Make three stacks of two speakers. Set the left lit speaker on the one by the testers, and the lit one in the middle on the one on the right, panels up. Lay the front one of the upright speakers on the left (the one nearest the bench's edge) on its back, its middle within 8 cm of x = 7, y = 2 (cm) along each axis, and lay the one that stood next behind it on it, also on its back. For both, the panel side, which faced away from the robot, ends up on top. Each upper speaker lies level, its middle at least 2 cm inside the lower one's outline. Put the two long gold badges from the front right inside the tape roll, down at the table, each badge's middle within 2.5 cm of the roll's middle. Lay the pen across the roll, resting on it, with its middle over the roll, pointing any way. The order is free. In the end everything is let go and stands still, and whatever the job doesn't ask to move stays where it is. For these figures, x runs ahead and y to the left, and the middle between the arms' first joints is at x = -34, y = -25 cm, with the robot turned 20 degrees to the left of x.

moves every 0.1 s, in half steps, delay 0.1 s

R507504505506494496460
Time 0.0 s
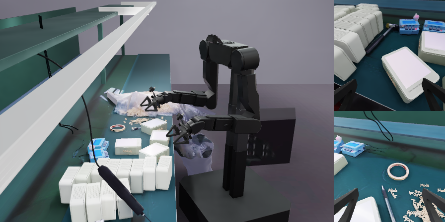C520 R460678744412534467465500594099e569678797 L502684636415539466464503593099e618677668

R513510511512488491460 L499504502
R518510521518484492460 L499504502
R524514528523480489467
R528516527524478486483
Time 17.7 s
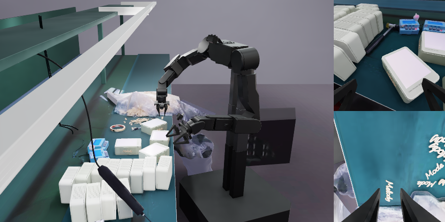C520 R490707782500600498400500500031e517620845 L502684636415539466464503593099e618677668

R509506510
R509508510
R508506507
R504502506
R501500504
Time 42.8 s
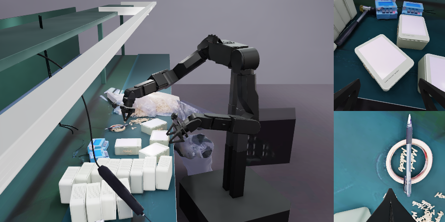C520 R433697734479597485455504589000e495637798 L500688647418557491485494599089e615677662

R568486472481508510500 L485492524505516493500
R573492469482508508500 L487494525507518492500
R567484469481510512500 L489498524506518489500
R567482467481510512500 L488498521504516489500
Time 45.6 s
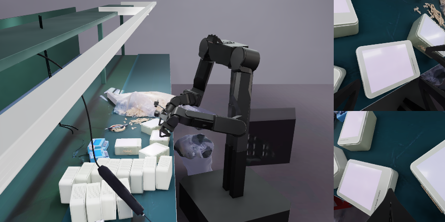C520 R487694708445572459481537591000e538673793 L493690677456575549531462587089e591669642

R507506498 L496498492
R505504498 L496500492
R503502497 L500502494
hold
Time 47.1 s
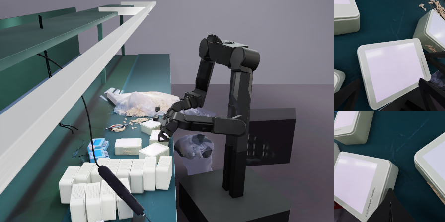C520 R489703706445572458479537590000e543675793 L492697677456574550532461586089e590668641

R496510488 L505512517
R496492482496500501500 L504498531504504501500
R499484474493498502500 L503490539506508502500
R502476471493496502500 L502486546508508503500
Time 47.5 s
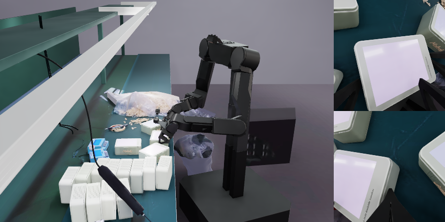C520 R489705704445572458481538591000e544675791 L492700677456576549532462587089e590668641

R504468465491494501500 L502482554507508505500
R503468467491496501500 L502484554507508505500
R503454467490496503500 L502470554507508505500
R502440467490494503500 L503456556507508505500
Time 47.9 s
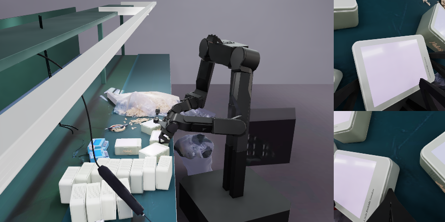C520 R490705704446573458482538591000e544675790 L493699678457576549531462587091e590668641

R499430468492494505500 L499446555508508507500
R495428468491494507500 L497442554510510508500
R497440467489492507500 L495454554510510508500
R495450468490492509500 L497468554509510510500
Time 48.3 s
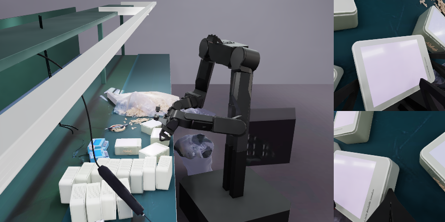C520 R491700704447574459483538591000e542675789 L493695678458577548531462587091e590668641

R496458469491492507500 L499476555508508507500
R498462470492492505500 L500476553508508507500
R498462470491492507500 L499478555508510507500e493506514
R498462470491492507500e496500488 L502478554508510507500
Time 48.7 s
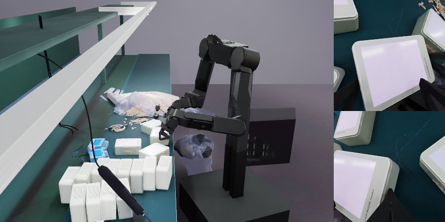C520 R490699704446574459483538591000e542675789 L493694678457577548531462587091e590668640

R500464470492492505500 L502480554509510505500
R500466470490494505500 L503482556509510505500
R502466471490494503500 L503482556507510505500
R502468471490494503500 L503482556507510505500
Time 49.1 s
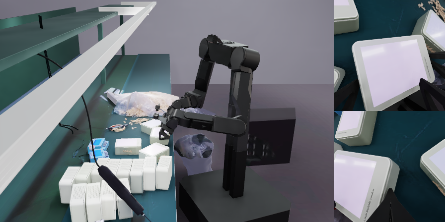C520 R490698704446573459482538591000e542675789 L493694677457576548530462587091e590668640

R501448473490494503500 L503460556508512507500
R503430474492494504500 L503440555508512507500
R495408479490494509500 L500422559507512509500
R493400485490494509500 L494412562507512511500
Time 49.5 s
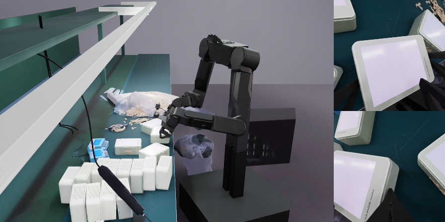C520 R491695705448575460484537591000e540674789 L493690678459577549530461587091e589667640

R491410507490498509500 L491422584507516509500e458490499
R488426527490500509500 L486436601507518509500e448488502
R491450548493504506500 L490456620505524508500
R491462554493506506500 L493470625508524507500
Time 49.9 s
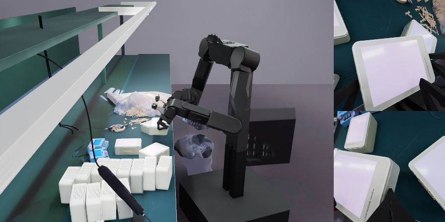C520 R489685711445573460486538591000e536672793 L491680684460577550534462586091e583665638

R492474546494504504500 L493478619509520505500e452502532
R491478548494506504500 L493482619509520505500e447498529
R488474549492506504500e527498537 L492480621507524505500
R492474544494504504500 L496484616508522503500
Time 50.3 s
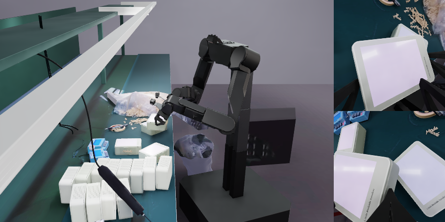C520 R488684723442573464492538592000e539671802 L488679697462576553540462583091e575663640

R490476550494506504500 L494484621508520503500
R488474551494506504500 L494482621508520503500e443496545
R489474547495506507500 L497480618509520503500e445492540
R487474546495506507500 L498480616508522503500
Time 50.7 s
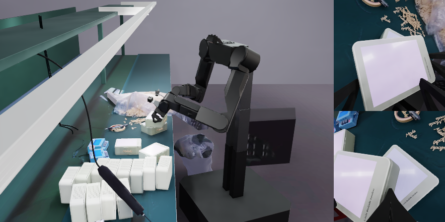C520 R486684736440573468498538592000e545670811 L485680709466576555546462580091e567663645

R489480543494504504500 L497484614508520503500
R489480536495504507500 L501486607509518503500
R489486524495502507500 L505492596509516503500
R492490510493500506500 L505496585508516503500e472498535
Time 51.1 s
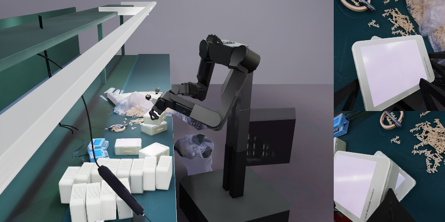C520 R485685745438573472504539592000e550668817 L482680719469576558550462577091e560661649

R493492508496498505500 L508496582508514503500e474496531
R492496499496496505500 L514496573508514503500
R488498493498498506500 L515494565509512503500
R493504491 L517496564510512502500
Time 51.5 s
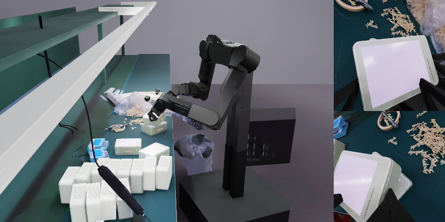C520 R485687748437572471504540592000e554668819 L480684722470576557552462577091e558660650

R491502488 L517496564510512502500
R497498486495496502500 L518492562508512501500
R497498486495496502500 L520492561508510501500
R495498485495498502500 L518492562510510502500
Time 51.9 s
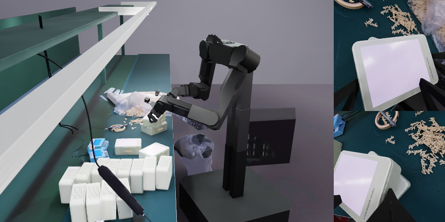C520 R484690749436572472504539592000e555668820 L480686723470576558552463576091e558660650

R495502483 L518496562510510502500
R495498483495498502500 L520496561508510501500
R496494482495496502500 L521496559508510501500
R496490482495496502500 L521494559508510501500
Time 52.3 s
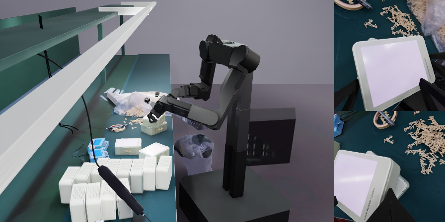C520 R484691749436572473504539592000e557668819 L480687723470575558553463576091e558660650

R499488480495496502500 L522496557509508499500
R499488480496496501500 L521496559509508499500
R499488480495496502500 L524496558507510498500
R497488480495496502500e502506488 L523494560509510499500
R499488480495496502500 L521494559509510499500
R497488480495496502500 L522494557509508499500
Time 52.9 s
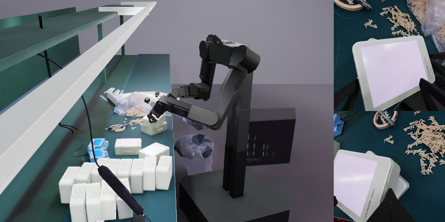C520 R484691749436572472504539592000e557669819 L480687723470575558553463576091e558660650

R498488482495496502500 L523494560509510499500
R496488482495496502500 L523494560509510499500
R497494490497498501500 L518498545505506498500
R496500501500500500500 L515500535505504498500
